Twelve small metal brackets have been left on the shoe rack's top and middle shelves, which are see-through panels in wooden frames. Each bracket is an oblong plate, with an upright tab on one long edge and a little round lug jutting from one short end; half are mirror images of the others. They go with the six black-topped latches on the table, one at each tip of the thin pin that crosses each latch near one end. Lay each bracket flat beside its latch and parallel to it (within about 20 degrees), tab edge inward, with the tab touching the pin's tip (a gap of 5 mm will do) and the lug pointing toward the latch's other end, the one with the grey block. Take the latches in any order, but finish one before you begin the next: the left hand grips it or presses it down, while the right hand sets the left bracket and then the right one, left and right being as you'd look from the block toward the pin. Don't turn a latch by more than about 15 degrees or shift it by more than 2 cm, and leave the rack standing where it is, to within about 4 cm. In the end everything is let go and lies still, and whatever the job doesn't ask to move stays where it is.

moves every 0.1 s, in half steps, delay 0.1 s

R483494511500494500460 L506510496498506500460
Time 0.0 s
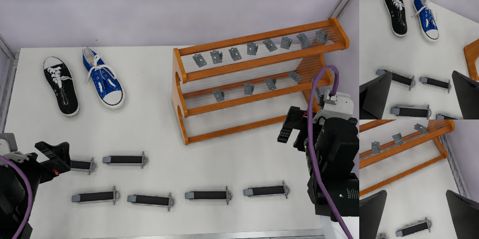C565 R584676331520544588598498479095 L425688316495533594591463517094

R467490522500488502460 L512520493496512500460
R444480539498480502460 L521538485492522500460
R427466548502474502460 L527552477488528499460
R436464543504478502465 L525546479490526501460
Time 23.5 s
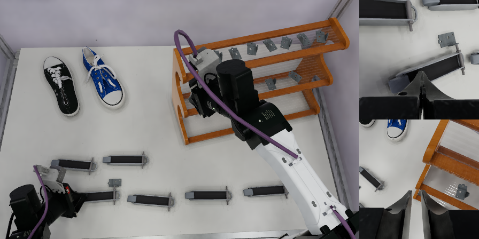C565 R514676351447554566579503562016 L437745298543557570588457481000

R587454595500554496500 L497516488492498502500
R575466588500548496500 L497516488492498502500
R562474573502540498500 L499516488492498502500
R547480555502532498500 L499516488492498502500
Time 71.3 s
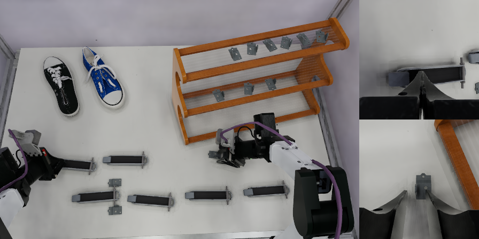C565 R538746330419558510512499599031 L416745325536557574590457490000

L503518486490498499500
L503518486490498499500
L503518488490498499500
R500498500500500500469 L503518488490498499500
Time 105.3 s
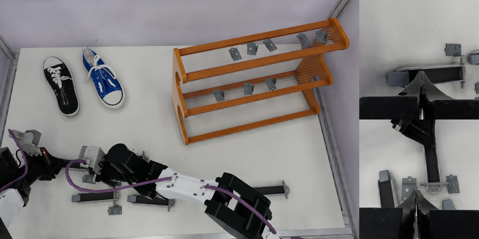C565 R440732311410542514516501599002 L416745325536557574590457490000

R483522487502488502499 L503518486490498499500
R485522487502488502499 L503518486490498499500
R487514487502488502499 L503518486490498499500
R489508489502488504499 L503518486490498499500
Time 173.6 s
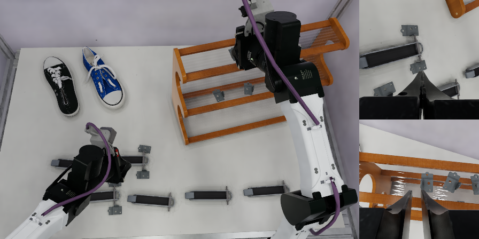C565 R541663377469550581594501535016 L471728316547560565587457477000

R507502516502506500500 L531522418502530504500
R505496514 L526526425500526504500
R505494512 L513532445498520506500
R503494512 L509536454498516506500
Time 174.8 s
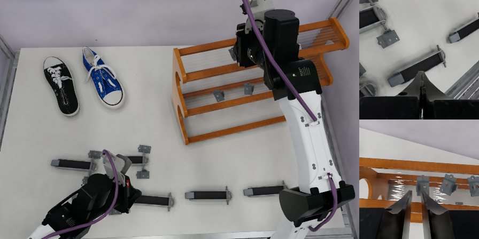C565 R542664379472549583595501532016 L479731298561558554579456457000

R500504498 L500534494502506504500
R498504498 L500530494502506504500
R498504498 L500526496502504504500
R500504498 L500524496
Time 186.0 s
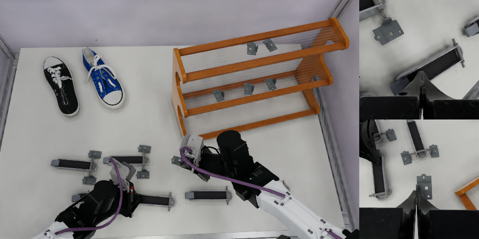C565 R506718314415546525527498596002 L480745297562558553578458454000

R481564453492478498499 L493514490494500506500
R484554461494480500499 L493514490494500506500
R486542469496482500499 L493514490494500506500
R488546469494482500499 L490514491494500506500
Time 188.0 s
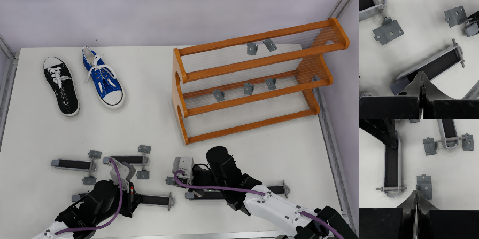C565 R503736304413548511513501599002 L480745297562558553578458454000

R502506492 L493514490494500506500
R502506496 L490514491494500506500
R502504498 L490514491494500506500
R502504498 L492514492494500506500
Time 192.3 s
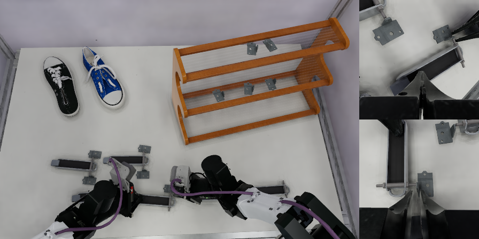C565 R502746300414551508512505599013 L480745297562558553578458454000

R520462505 L490514491494500506500
R524456503 L493514490494500506500
R530454506498504500504 L493514490494500506500
R532454510494506498500 L493514490494500506500
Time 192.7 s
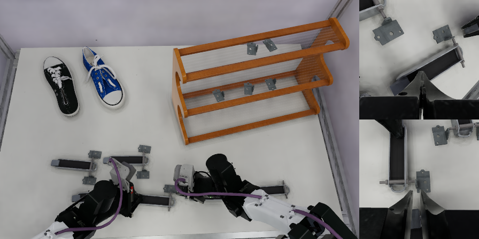C565 R505741300414550510513503599013 L480745297562558553578458454000

R536446538494520498500 L490514491494500506500
R543442564496532498500 L490514491494500506500
R544446577496540500500 L493514490494500506500
R546452581496544500500 L493514490494500506500
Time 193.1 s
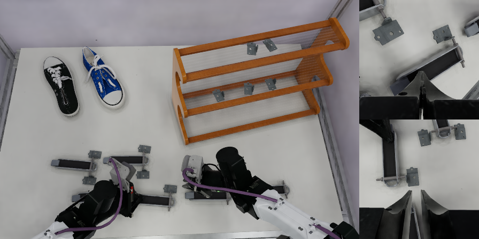C565 R510732306415549518522502597016 L480745297562558553578458454000

R542460574496542500500 L493514490494500506500
R549452587498546500500 L490514491494500506500
R555440599500552500500 L490514491494500506500
R562426612502558502500 L492514492494500506500
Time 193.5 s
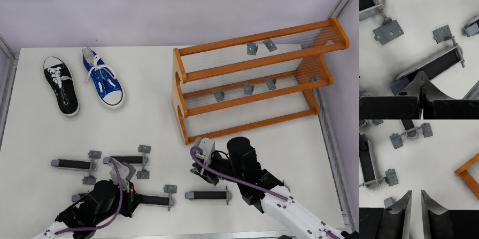C565 R516726317421550535541502591016 L480745297562558553578458454000

R566420614504560502500 L493514490494500506500
R570422612504562504500 L493514490494500506500
R574426610504562504500 L493514490494500506500
R578426612502564504500 L492514492494500506500
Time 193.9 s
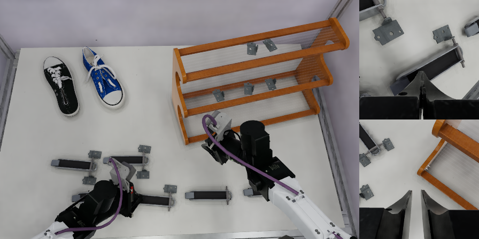C565 R525714333432547557564500577016 L480745297562558553578458454000

R578430616502564504500 L490514491494500506500
R578434616502562504500 L490514491494500506500
R576438612502558504500 L493514490494500506500
R561456595502546504500 L493514490494500506500
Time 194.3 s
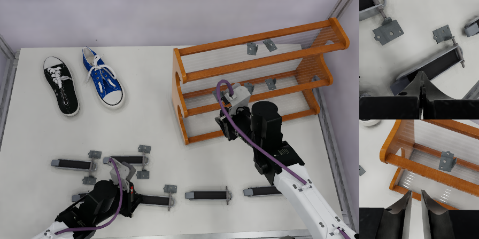C565 R534701349450543575583499556016 L480745297562558553578458454000

R542472578502534504500 L493514490494500506500
R527490560500524502500 L490514491494500506500
R521496549500520502500 L490514491494500506500
R518492543502516502500 L492514492494500506500
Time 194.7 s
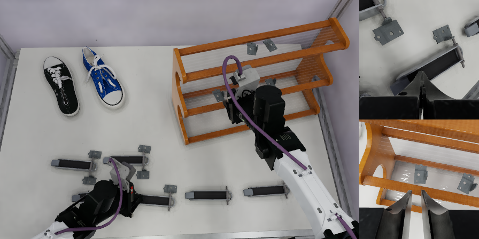C565 R539697359461543582590500543016 L480745297562558553578458454000

R514492539504512502500 L493514490494500506500
R508494536504510502500 L493514490494500506500
R504496538504508502500 L493514490494500506500
R502496540504508502500 L490514491494500506500
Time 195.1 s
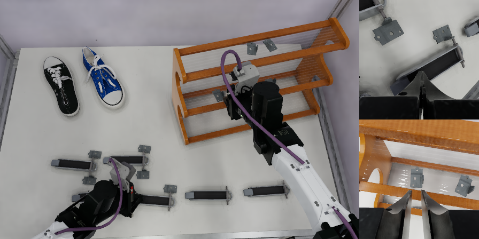C565 R539698361464544582591500541016 L480745297562558553578458454000

R502492540506506502500 L490514491494500506500
R504488534508506504500 L490514491494500506500
R506486530508506504500 L493514490494500506500
R506482528508506504500 L492514492494500506500
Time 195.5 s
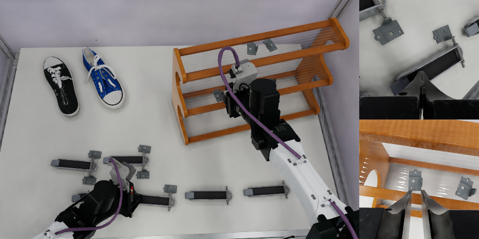C565 R539700363464545582592500540016 L480745297562558553578458454000

R507482526508506502500 L493514490494500506500
R507484526508506502500 L493514490494500506500
R507484526508506502500 L493514490494500506500
R507488522506504502500 L490514491494500506500
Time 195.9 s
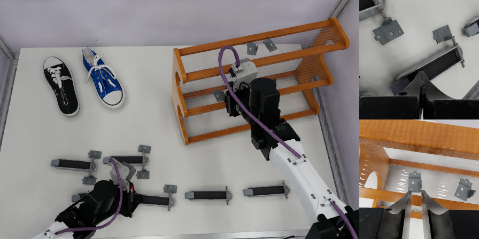C565 R539699364465544583592500539016 L480745297562558553578458454000

R503490514506502502500 L490514491494500506500
R504492508 L492514492494500506500
R502494502 L493514490494500506500
L493514490494500506500
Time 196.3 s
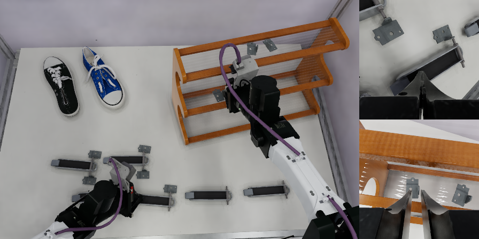C565 R539697367465541584592500538016 L480745297562558553578458454000

L493514490494500506500
L490514491494500506500
L490514491494500506500
L490514491494500506500
L493514490494500506500
L492514492494500506500
L493514490494500506500
L493514490494500506500
L493514490494500506500
R502514508 L490514491494500506500
R503524516502502500500 L490514491494500506500
R503530522 L492514492494500506500
R503538518 L492514492494500506500
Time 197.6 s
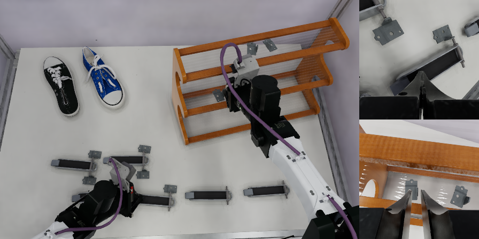C565 R540697368465540585593500538016 L480745297562558553578458454000

R501546510 L492514492494500506500
R502544502 L493514490494500506500
R500536502 L493514490494500506500
R500534502 L493514490494500506500
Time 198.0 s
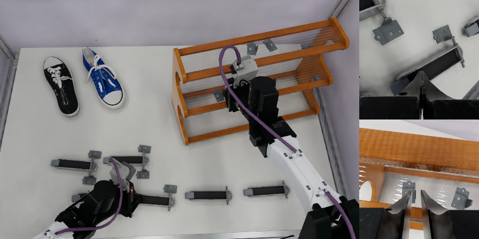C565 R540700369466539585593500537016 L480745297562558553578458454000

R500536500496500500500 L490514491494500506500
R502536500494500498500 L490514491494500506500
R502536498494500498500 L490514491494500506500
R502534498494500498500 L493514490494500506500
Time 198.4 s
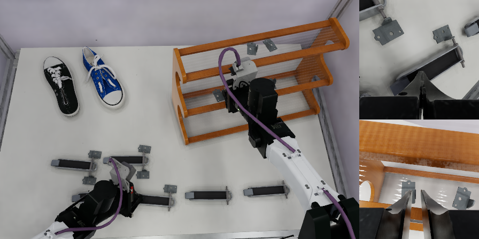C565 R540702369466539586593500537016 L480745297562558553578458454000

R502532498494500498500 L493514490494500506500
R502530498 L492514492494500506500
R502528498 L490514491494500506500
R502528498 L490514491494500506500
R502528498 L493514490494500506500
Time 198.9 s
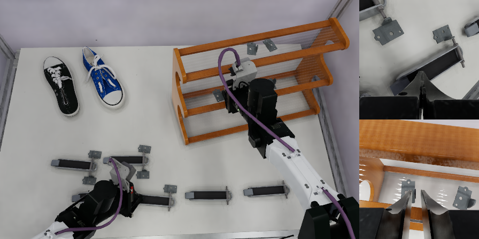C565 R540703369466539585593500537016 L480745297562558553578458454000

R500526498 L493514490494500506500
R500516500 L493514490494500506500
L492514492494500506500
R500496502 L490514491494500506500
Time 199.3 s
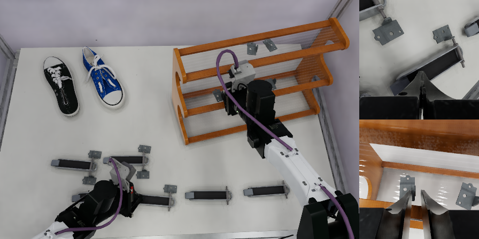C565 R540707369466542584593500537016 L480745297562558553578458454000

R500496500 L490514491494500506500
R500496500 L493514490494500506500
L493514490494500506500
L493514490494500506500
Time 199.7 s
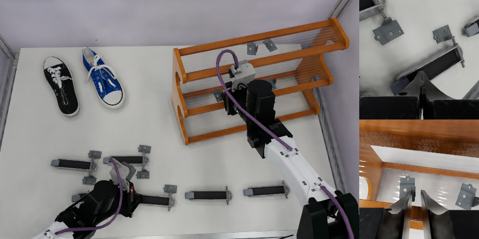C565 R540706369466542584593500537016 L480745297562558553578458454000

L490514491494500506500
R500498500500500500484 L490514491494500506500
R500498500500500500484 L490514491494500506500
R500498500500500500490 L493514490494500506500
L493514490494500506500
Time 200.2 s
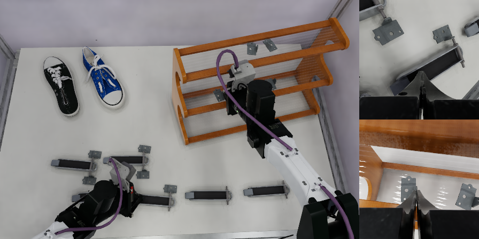C565 R540706369466542584593500537003 L480745297562558553578458454000

L492514492494500506500
L490514491494500506500
R500490500 L490514491494500506500
R500480498 L493514490494500506500
R500464498 L493514490494500506500
R500448498 L493514490494500506500
R500430496 L490514491494500506500
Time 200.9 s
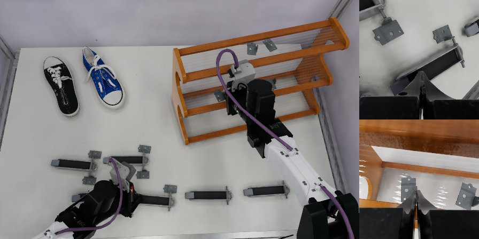C565 R540706369466543584593500537003 L480745297562558553578458454000

R500416494 L490514491494500506500
R503420490 L492514492494500506500
R503428488 L493514490494500506500
R503448490 L493514490494500506500
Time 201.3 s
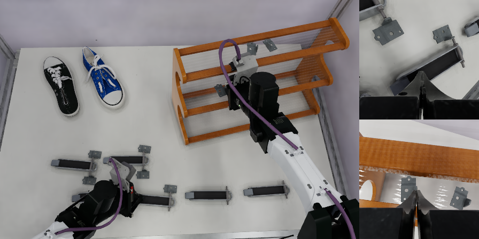C565 R540698369466543584593500537003 L480745297562558553578458454000

R502466492 L493514490494500506500
R500474494 L490514491494500506500
R500472496 L490514491494500506500
R500470496 L492514492494500506500
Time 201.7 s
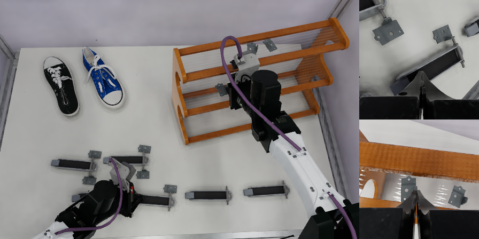C565 R540697368466544583593500537003 L480745297562558553578458454000

R500468498 L493514490494500506500
R500468498506500502498 L493514490494500506500
R500474500506500502498 L493514490494500506500
R500486500 L490514491494500506500
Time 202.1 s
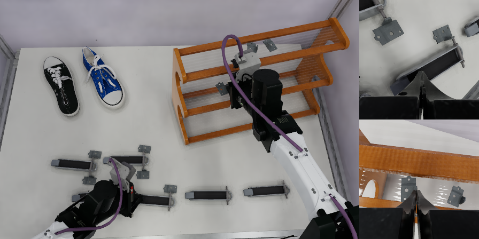C565 R540694368466543584593500537003 L480745297562558553578458454000

L490514491494500506500
R500506502 L490514491494500506500
R500506502 L493514490494500506500
R500506502 L493514490494500506500
R500506502 L492514492494500506500
R500506502 L492514492494500506500
R500506502 L490514491494500506500
R500506502 L493514490494500506500
R500506502 L493514490494500506500
R500504502 L493514490494500506500
R497506480500496500498 L490514491494500506500
R496506460500492500498 L490514491494500506500
R484514435500484498498 L492514492494500506500
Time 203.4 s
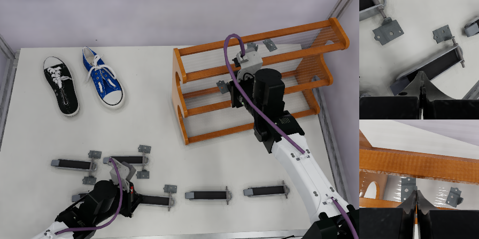C565 R541692367466542585593500537003 L480745297562558553578458454000

R469512414502476500498 L493514490494500506500
R464506422504474500498 L493514490494500506500
R450512421506468500498 L493514490494500506500
R440522423506464498499 L490514491494500506500
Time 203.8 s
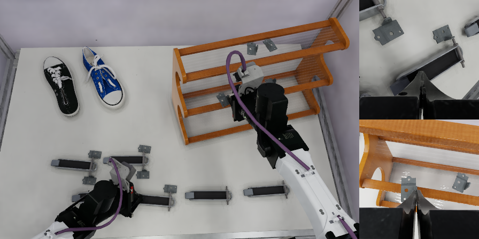C565 R540694358462542582591500542003 L480745297562558553578458454000

R435534414504462498499 L490514491494500506500
R446524433504468498498 L490514491494500506500
R448520433504468500499 L493514490494500506500
R450520431506468500499 L493514490494500506500
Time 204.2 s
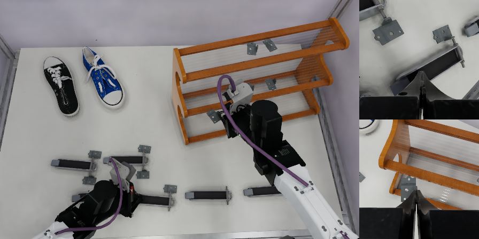C565 R533699347452542577585500553002 L480745297562558553578458454000

R444532417504464500499 L492514492494500506500
R452528427504468500499 L492514492494500506500
R452526429504466500499 L490514491494500506500
R450528429506466500498 L493514490494500506500
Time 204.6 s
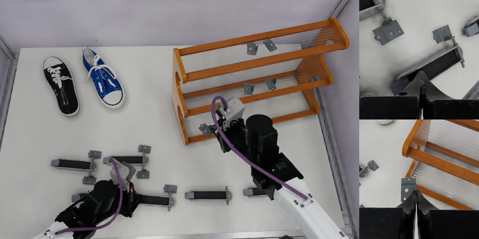C565 R528702338443542571578500563002 L480745297562558553578458454000

R442538417504462500499 L493514490494500506500
R452532429504468500499 L493514490494500506500
R454530429504468500499 L490514491494500506500
R454528427504468500498 L490514491494500506500
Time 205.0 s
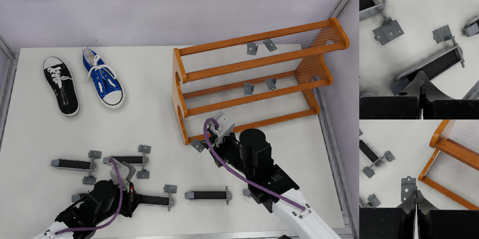C565 R522707328434541563569499573002 L480745297562558553578458454000

R449538415504462500498 L492514492494500506500
R458532428504468500498 L493514490494500506500
R460532428504468502499 L493514490494500506500
R458532426504466502499 L493514490494500506500
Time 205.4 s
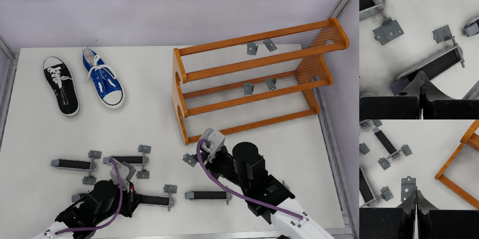C565 R516712319427541554559499581002 L480745297562558553578458454000

R451536411504462502499 L492514492494500506500
R460530426504468502499 L490514491494500506500
R464532426504468502499 L490514491494500506500
R466534426504468502499 L493514490494500506500
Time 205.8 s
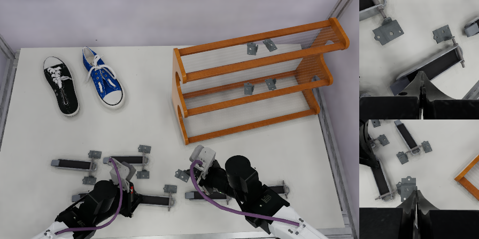C565 R511716309420541544548498588002 L480745297562558553578458454000

R461542412504462502499 L493514490494500506500
R466534424502468500499 L493514490494500506500
R470536426502468500499 L492514492494500506500
R472538428504470500499 L490514491494500506500
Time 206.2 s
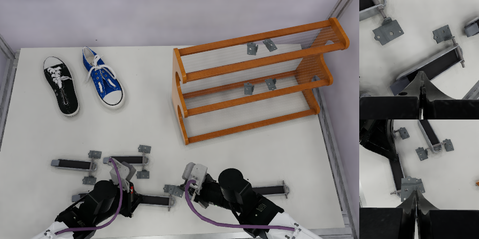C565 R506721299415541533536498593002 L480745297562558553578458454000

R474550420502468500499 L490514491494500506500
R480548431500472498499 L493514490494500506500
R487544445500476498499 L493514490494500506500
R488536455500480498499 L493514490494500506500
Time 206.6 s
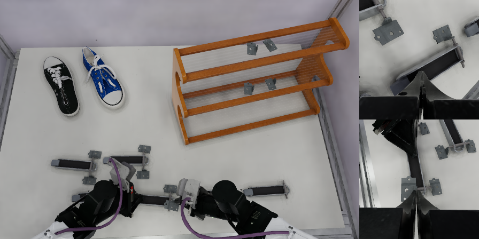C565 R503727290412541524525498597002 L480745297562558553578458454000

R490538455500480498499 L490514491494500506500
R492538458500482498499 L490514491494500506500
R496534462500482498499 L492514492494500506500
R498526468500484500499 L493514490494500506500
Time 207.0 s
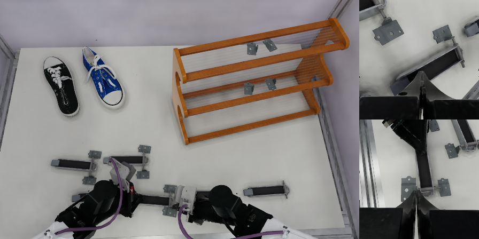C565 R502731286411542519520498598002 L480745297562558553578458454000

R498522470500486500499 L493514490494500506500
R498526472500488500499 L493514490494500506500
R500530470498488498499 L490514491494500506500
R502534472498488496499 L490514491494500506500
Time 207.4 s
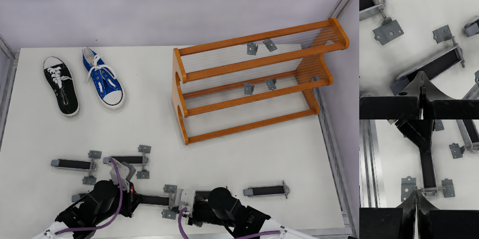C565 R501733285411542517518498598002 L480745297562558553578458454000

R503526474498490498499 L493514490494500506500
R501518476500490498499 L493514490494500506500
R501516476500490500499 L493514490494500506500
R501514478500490498499 L490514491494500506500
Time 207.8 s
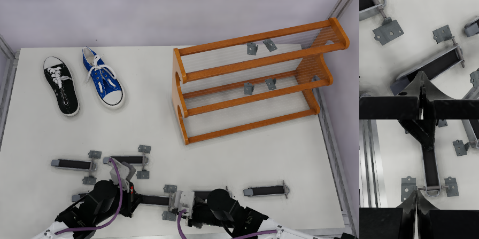C565 R501735284411542517517498598002 L480745297562558553578458454000

R503514480500490498499 L490514491494500506500
R503516478498490498499 L490514491494500506500
R503516480498492498499 L493514490494500506500
R503512486498494498499 L493514490494500506500
